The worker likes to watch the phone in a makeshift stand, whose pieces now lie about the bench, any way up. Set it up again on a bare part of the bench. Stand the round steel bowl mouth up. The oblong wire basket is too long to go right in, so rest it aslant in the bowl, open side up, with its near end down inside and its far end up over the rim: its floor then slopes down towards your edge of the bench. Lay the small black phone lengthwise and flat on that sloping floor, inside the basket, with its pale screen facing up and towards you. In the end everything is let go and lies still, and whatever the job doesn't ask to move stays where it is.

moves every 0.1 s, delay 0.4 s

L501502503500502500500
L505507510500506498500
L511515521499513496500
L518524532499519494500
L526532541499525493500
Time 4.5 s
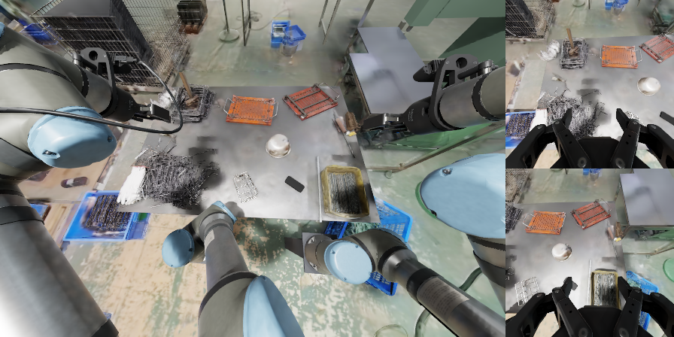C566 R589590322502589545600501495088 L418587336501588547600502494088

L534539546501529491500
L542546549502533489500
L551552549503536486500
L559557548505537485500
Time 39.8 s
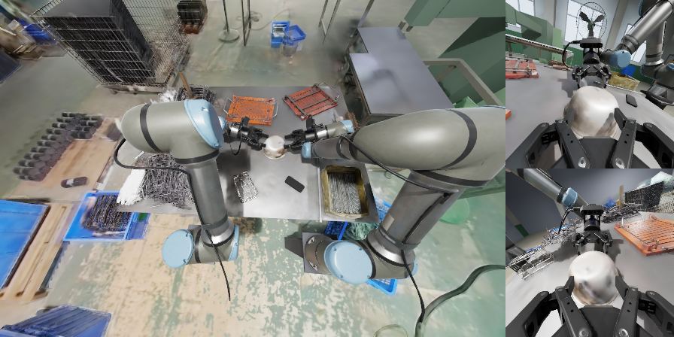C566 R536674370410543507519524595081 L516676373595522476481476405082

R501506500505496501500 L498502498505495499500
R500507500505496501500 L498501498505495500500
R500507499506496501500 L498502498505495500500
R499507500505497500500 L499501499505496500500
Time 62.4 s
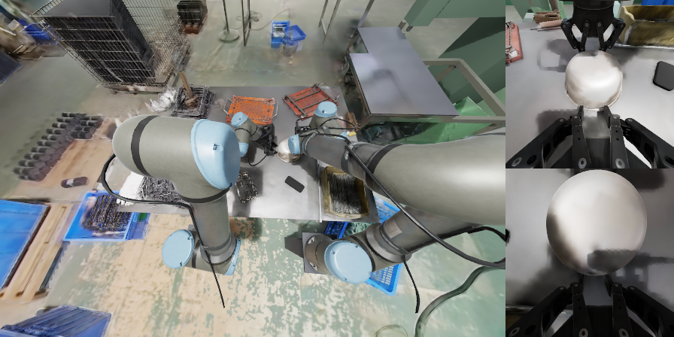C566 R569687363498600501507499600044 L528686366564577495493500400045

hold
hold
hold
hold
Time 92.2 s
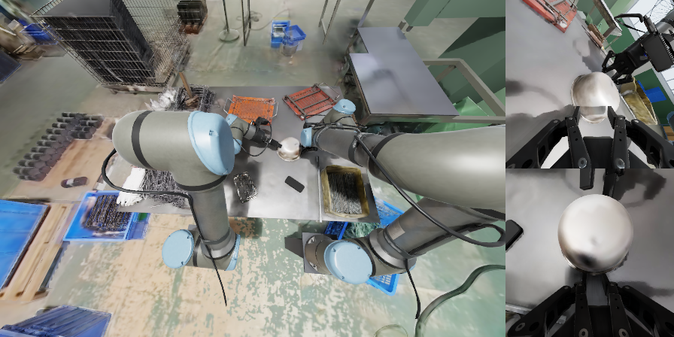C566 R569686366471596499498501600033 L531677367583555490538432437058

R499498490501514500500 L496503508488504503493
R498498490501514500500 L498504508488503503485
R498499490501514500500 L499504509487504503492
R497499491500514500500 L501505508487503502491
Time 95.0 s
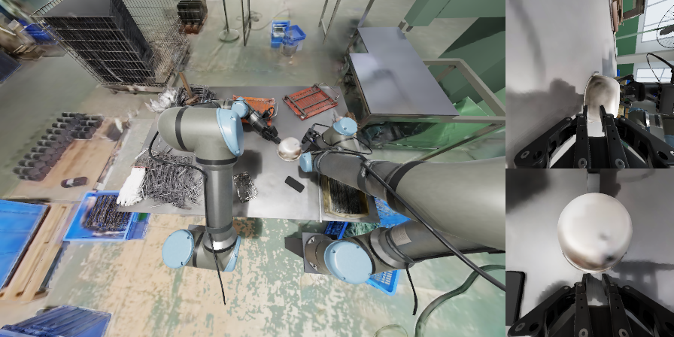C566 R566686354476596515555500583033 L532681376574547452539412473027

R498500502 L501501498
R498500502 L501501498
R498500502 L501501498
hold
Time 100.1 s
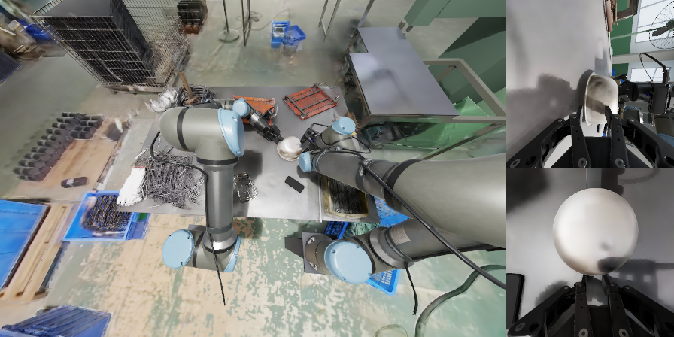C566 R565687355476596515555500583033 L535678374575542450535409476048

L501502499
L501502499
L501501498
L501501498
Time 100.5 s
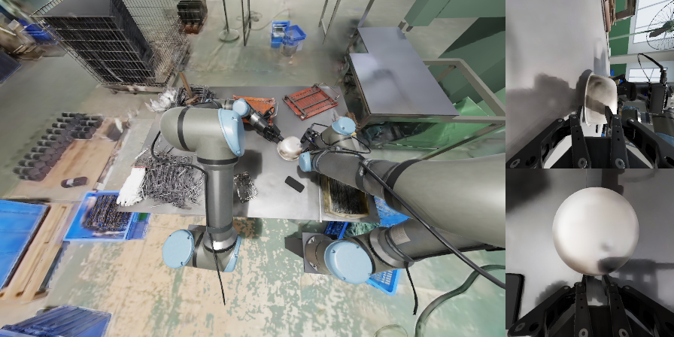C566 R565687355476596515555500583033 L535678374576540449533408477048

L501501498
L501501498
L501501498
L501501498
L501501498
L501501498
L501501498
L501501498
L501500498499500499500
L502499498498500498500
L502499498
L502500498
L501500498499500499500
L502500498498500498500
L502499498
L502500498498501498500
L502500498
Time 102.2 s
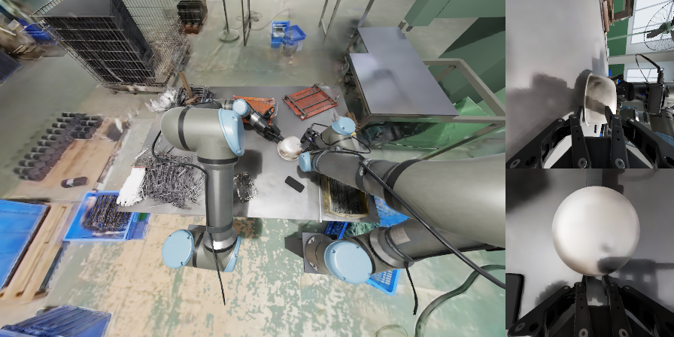C566 R565687355476596515555500583033 L535677374577538449532408479048

L502500498
L502500498499500499500
L502499498
L502499497498500498500
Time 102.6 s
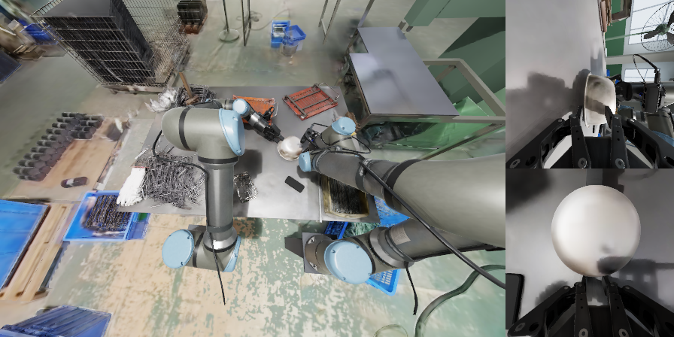C566 R565687355476596515555500583033 L536676374578535448529406480048

L502500498
L502500498499500498500
L502500498499500498500
L502500498
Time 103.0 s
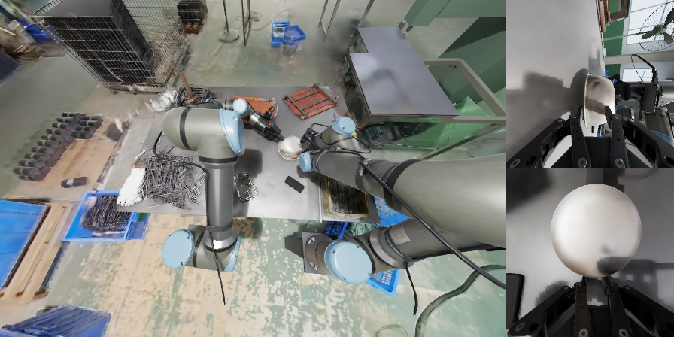C566 R565687355476596515555500583033 L536676373578534448528406481048

L501500498498500499500
L501500498498501499500
L502500498
L502500498499500498500
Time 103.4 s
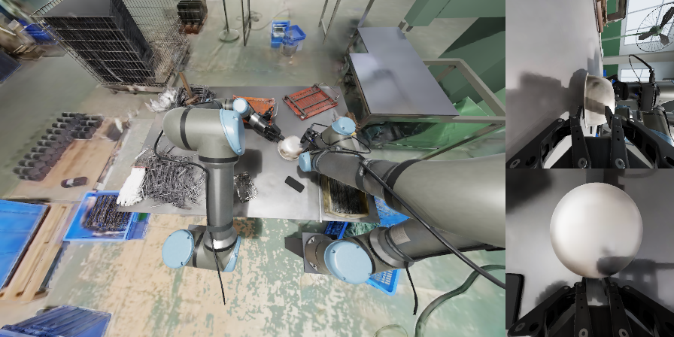C566 R565687355476596515555500583033 L537675373579531448526405482048

L502500498
L502500497499500498500
L501500498
L501501498
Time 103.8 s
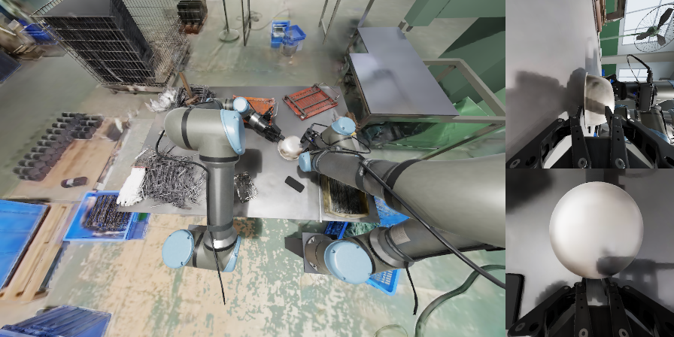C566 R565687355476596515555500583033 L537675373579529447524404484048

L501502499
L501502499
L501502499
L501501498
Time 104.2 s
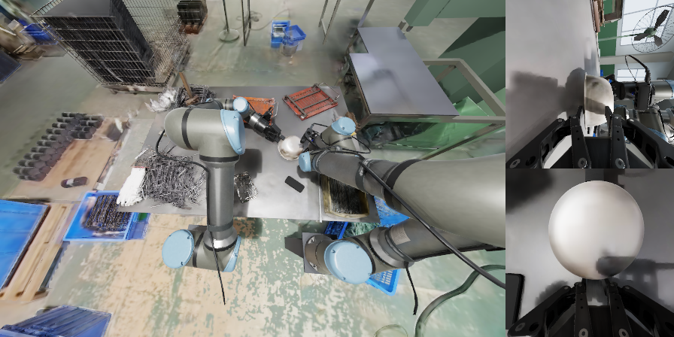C566 R565687355476596515555500583033 L537674373580527447523404484048

L501501498
L501501498
L501501498
L501501498
L501501498
L501501498
L501501498
R499500500 L501500499
L500499500
R500500500 L500498500
hold
R501500499501501501500 L500498500
R501499499502501503500 L501497500499500499500
R501499499504501505500 L501496499
R501498500505500507500 L502495499499500498500
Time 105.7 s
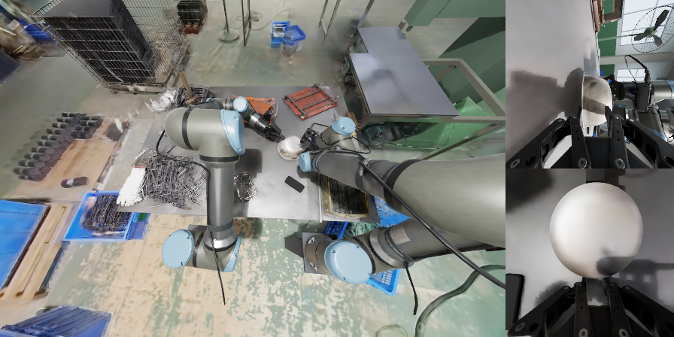C566 R565687355476596516555500583033 L537674373580527447523404485048

R500500499505500507500 L502497498
R500500500504500506500 L503496499499500498500
R500500499502500504500 L502498499
R501500500502500503500 L502498499
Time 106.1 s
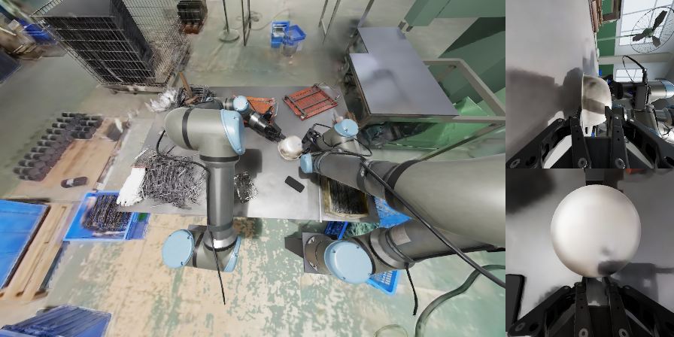C566 R565686354472594519556500583033 L538673372580526446522403486048

R501500499502500503500 L502499498499500499500
R501501500502500503500 L502498498
L502498499
L502499500499500499500
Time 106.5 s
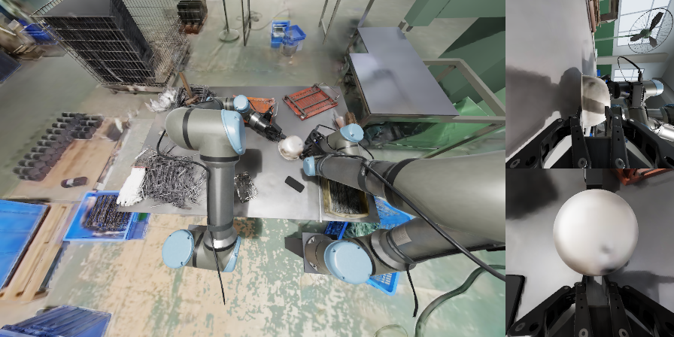C566 R565686355465591523556500583033 L538671372581524446520403487048

L502499499
L502499499
L501499498500500499500
L502498499
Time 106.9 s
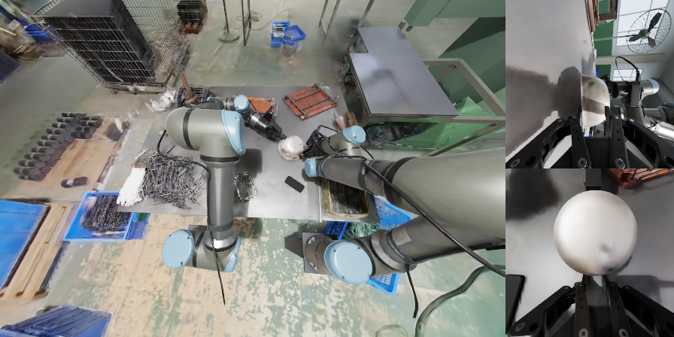C566 R565686355463589525556501583033 L539671371581523446519403487048

L502498499499500498500
L502498499
L501498499
L501499499
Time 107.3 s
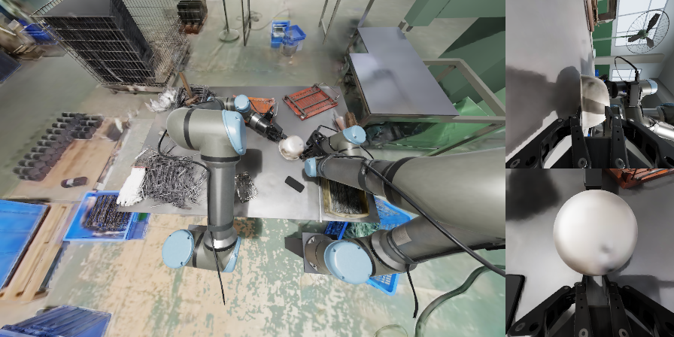C566 R565686355463589525556501583033 L540670371581521446518402488048

L502498499500500499500
L501498499
hold
hold
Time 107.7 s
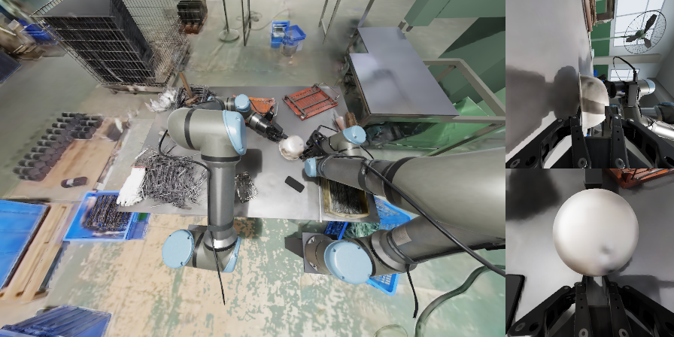C566 R565686355463589525556501583033 L540670371582520446516402489048

hold
R502497498
R504494496
R508490494 L500499501
R509488494
R510487494 L501498501
R509487494
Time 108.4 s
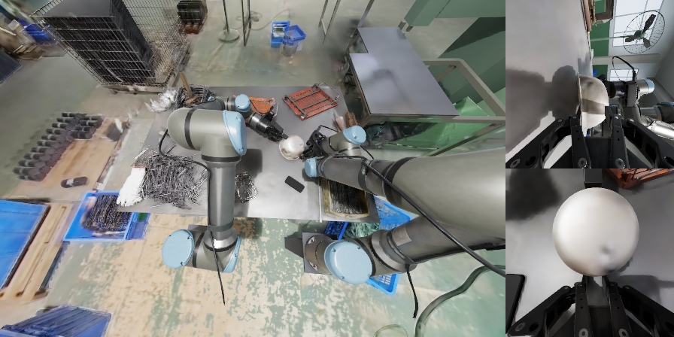C566 R565686354463589525556501583033 L541669370582519446516402489048

R509487494 L501498500499500500500
R509487493 L501497500
R509487493 L501497500
R509487493 L501499500500500499500
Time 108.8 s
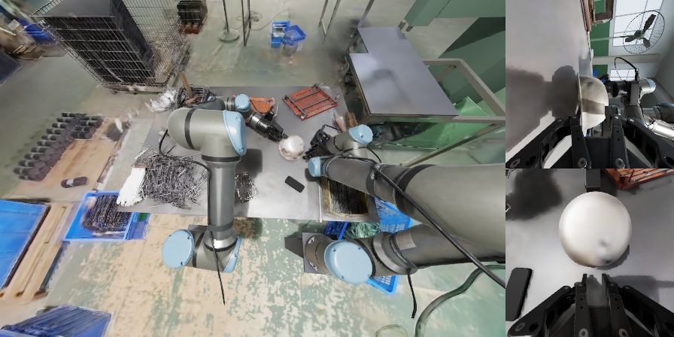C566 R568682352463589524556501583033 L541669370582519446516402489048

R506491496
R506491496 L502498500
R507490496 L502499499499500499500
R509486495 L502498499
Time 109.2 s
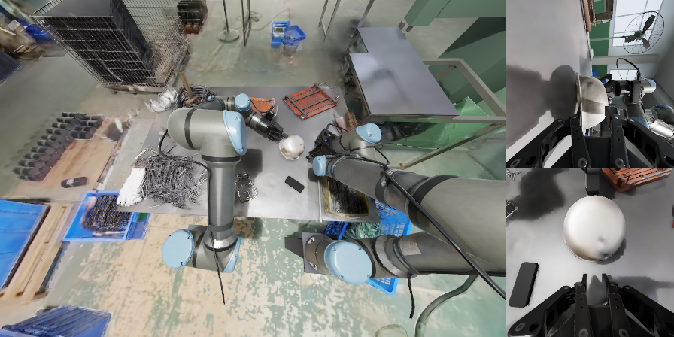C566 R572678350463589524556501583033 L541668370582518445516402490048

R509486495 L502498499
R507489496 L502499500499500499500
R507488496 L502498499
R507487496 L502497500
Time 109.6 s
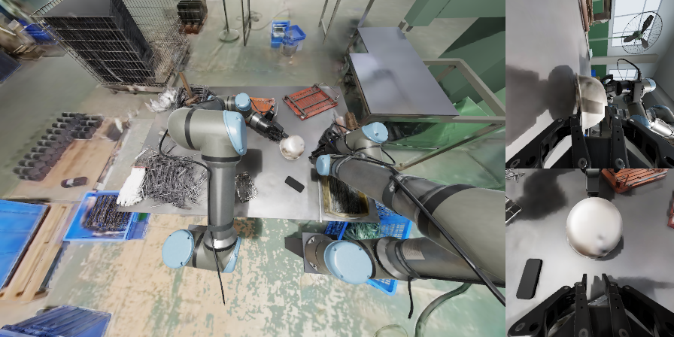C566 R574674348463589524556501583033 L541667370582517445514402490048

R508485495 L502498499499500499500
R508486495 L502497499
R508487496 L502497499499500498500
R508486496 L502498499
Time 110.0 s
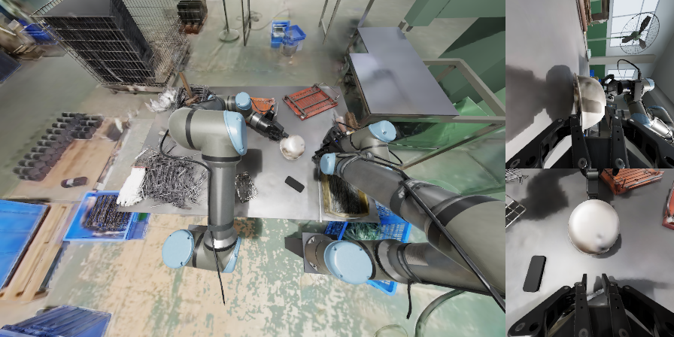C566 R577671346463589524556501583033 L541666370582516445513401491048

R508486495 L503497499
R508485495 L503498498499500499500
R508485495 L503497498
R508486495 L503496499
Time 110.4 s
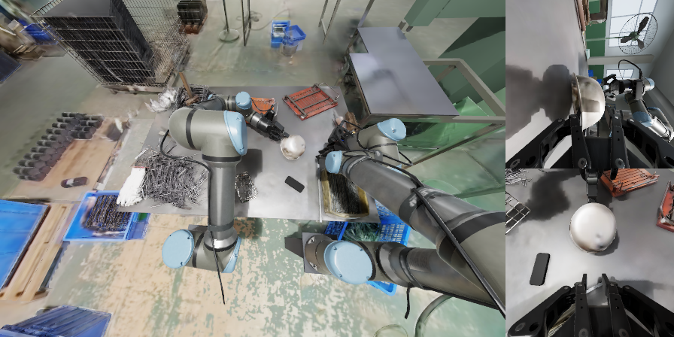C566 R580666344463589524556501583033 L542665370582514445512401492048

R508486495 L503498499
R508486495 L503497499499500499500
R508485495 L503496499
R508485495 L503496499
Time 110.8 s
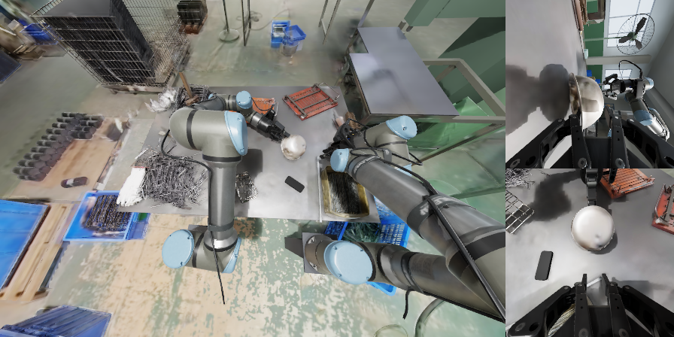C566 R583662342463589524556501583033 L543664369583513445510401493048

R508486496 L502498498499500499500
R506490497 L502498499
R505491497 L502498499
R504491497 L502500499
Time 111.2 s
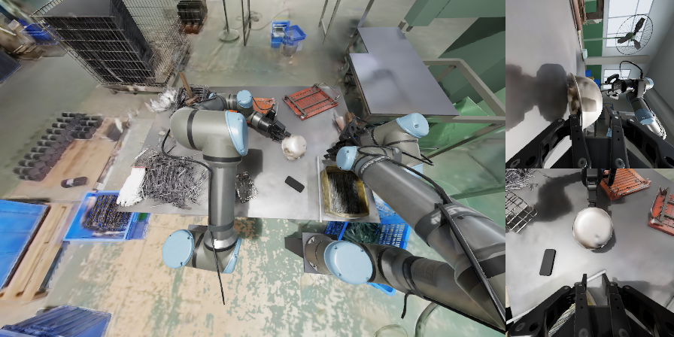C566 R586657340463589524556501583033 L543662369583511445509401494048

R505490497 L502499499
R505491497 L502498499
R505492498 L502498499500500499500
R504492498 L502498499
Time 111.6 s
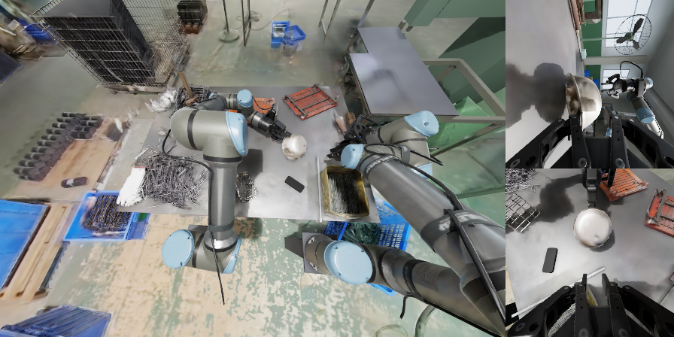C566 R588654339463589524556501583033 L544662368583510445508401494048

R503493498 L502498499
R503493498 L502499499
R503494499 L502499500
R503494499 L502499500499501500500
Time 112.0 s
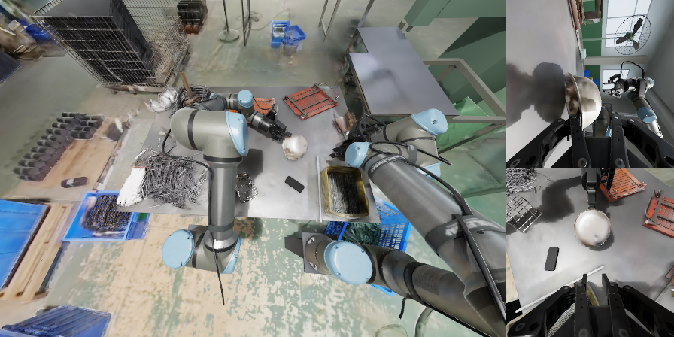C566 R590651337462589524556501583033 L544661368583510445508400494048

R502495499 L502499500
R501495499 L501500499
R501497500 L501501498500500499493
R500497500 L502500498499500499493
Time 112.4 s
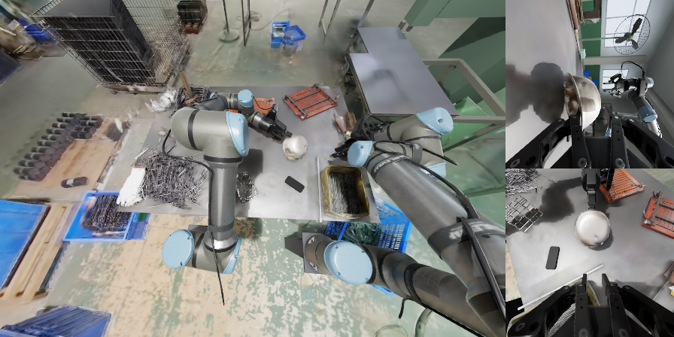C566 R591650337462589524556501583033 L545661368583509445508400494048

L503499498499500499493
L503500499
L502501499500500500493
L502501499500500500493
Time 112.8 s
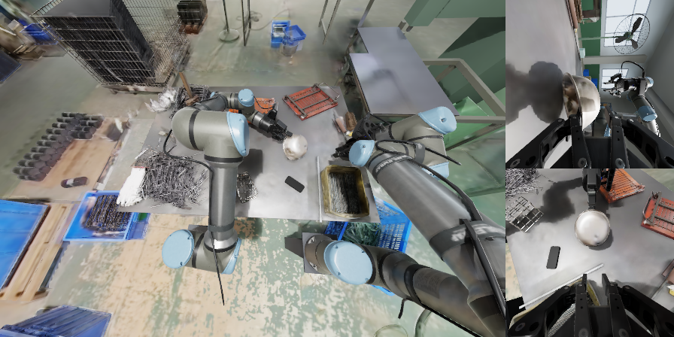C566 R592649336463589524556501583033 L545660367583509444507400495045

L503501498500500500493
L503499498
L503499498499500499494
L503499499500500499494
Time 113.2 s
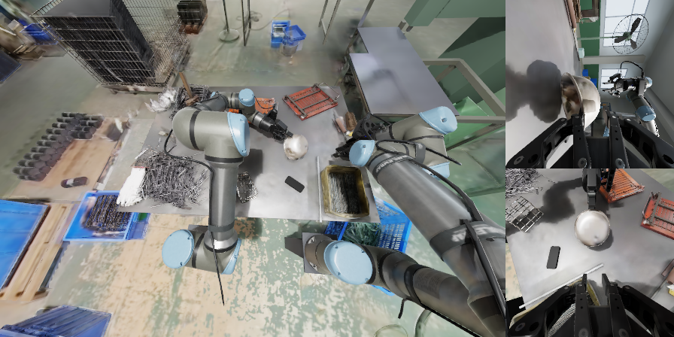C566 R592648336463589524556501583033 L546660367583508444506400496038

L503499499500500499494
L502501499
L502500499
L502499499
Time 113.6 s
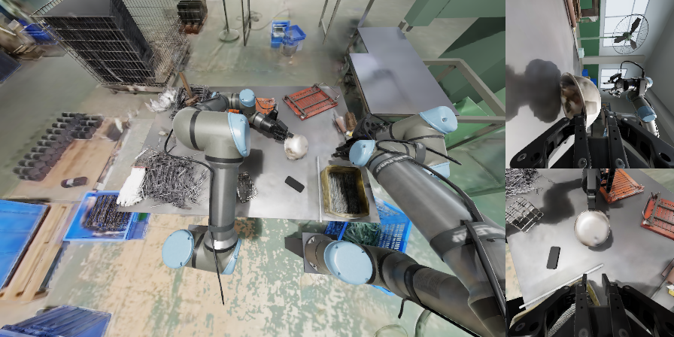C566 R591648336463589525556501583033 L546659366583507444506400496031

hold
hold
hold
hold
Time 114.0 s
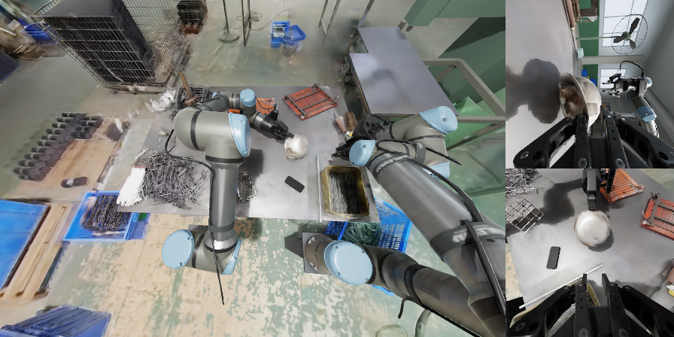C566 R591648336463589525556501583033 L547659366583507444505400496028

L502498499
L503497498
L504495497
L504495497
L504497497500500500494
L503499498500500500494
L502500499500500500494
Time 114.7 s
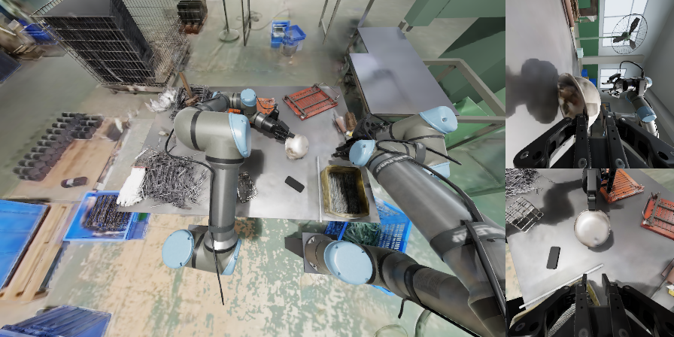C566 R591648336463589525556501583033 L548658366583507444505400496028

L502499499
L503498498
L503498498
hold
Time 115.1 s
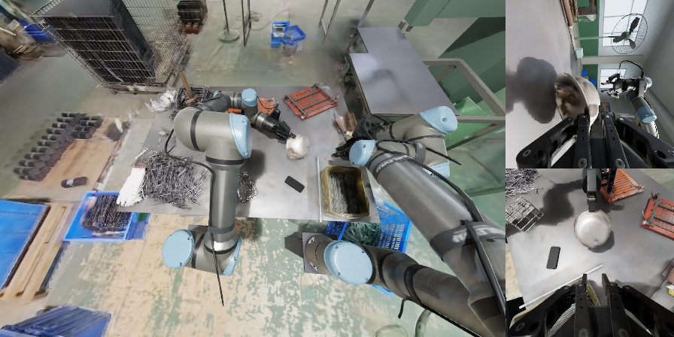C566 R591648336463589525556501583033 L549657365583507444505400496023

L500500500500500500478
L499500500500500500478
L499500500500500500479
L500501500500500500486
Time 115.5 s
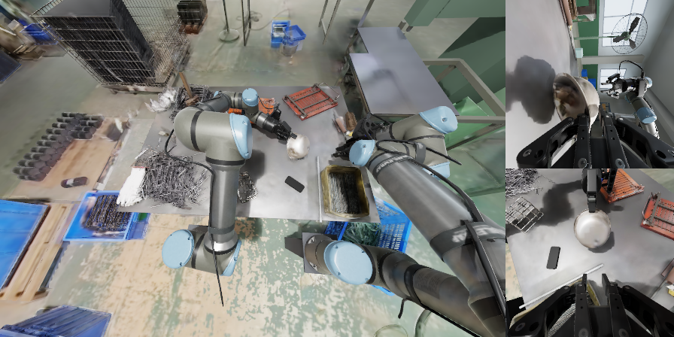C566 R591648336463589525556501583033 L550657364583507444505400496022

L500501500500500500486
L500501500500500500486
hold
hold
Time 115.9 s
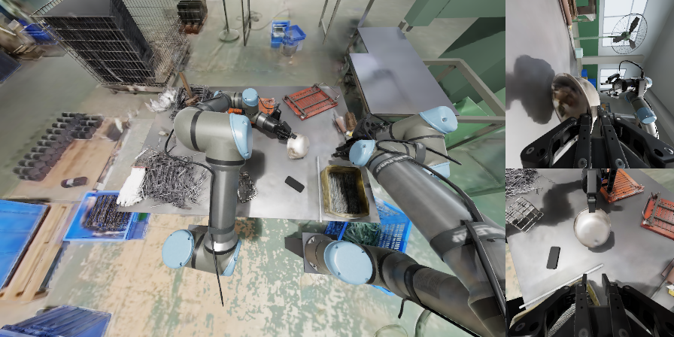C566 R591648336463589525556501583033 L550657364583507444505400496015

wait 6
L501499499
L503497498
L505494496
L506493496
L506493495500500501488
L507493495500500501490
L506492495500500500492
L506492496500500500494
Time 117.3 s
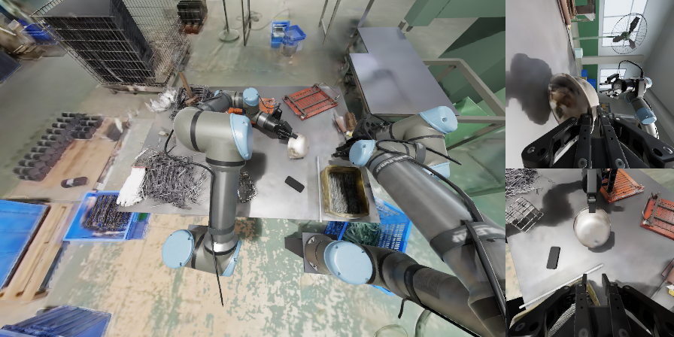C566 R591648336463589525556501583033 L552655363583507444505400496012

L504491497
L504489498
L503488498
L502488499
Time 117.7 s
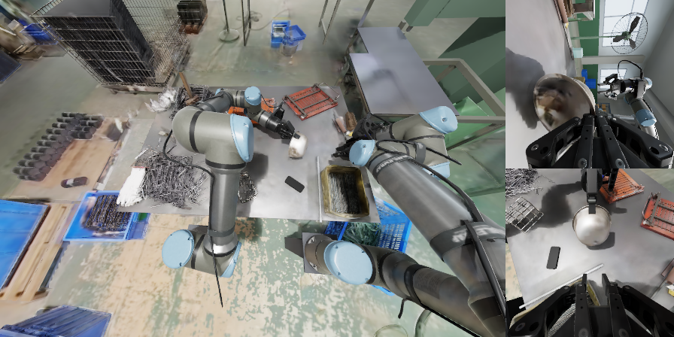C566 R591648336463589525556501583033 L554652362583507444506400496004

L501487500
L500487500
L500488501
L500490501
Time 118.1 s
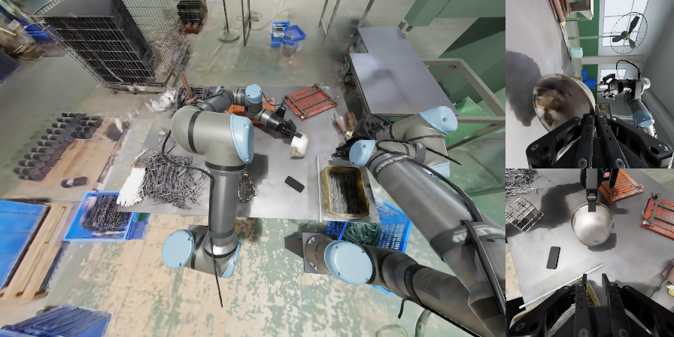C566 R591648336463589525556501583033 L555649361583507444506400496003

L500495501
L499498500
hold
hold
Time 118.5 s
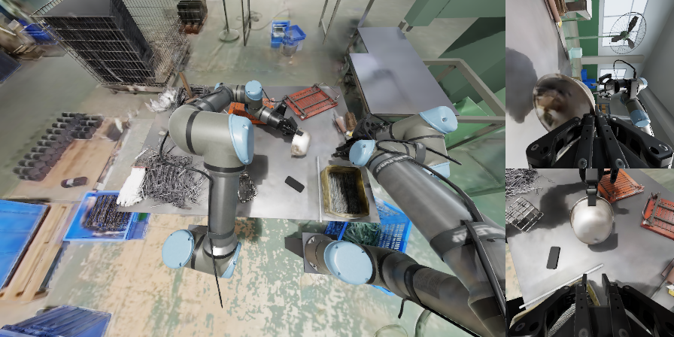C566 R591648336463589525556501583033 L555644361583507444506400496003

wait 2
R500500500500500500534 L498500502501500503497
R500500500500500500534 L497500503503500506497
R500500500500500500532 L495500503506500511497
R500500500500500500520 L495501503508500514497
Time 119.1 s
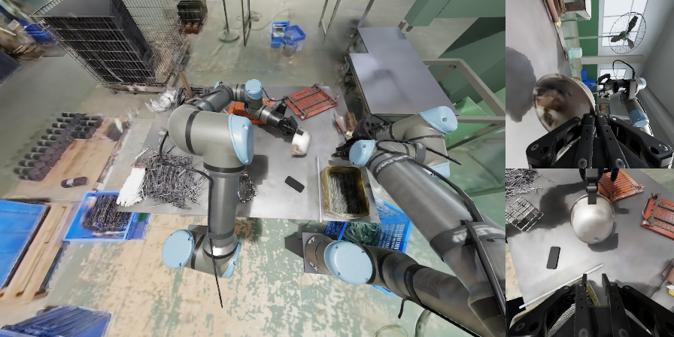C566 R591648336463589525556501583033 L555643361583507444506400496003

R500500500500500500507 L494501504510500517497
L494502504510500518497
L494505503511500518497
L494508504510500518497
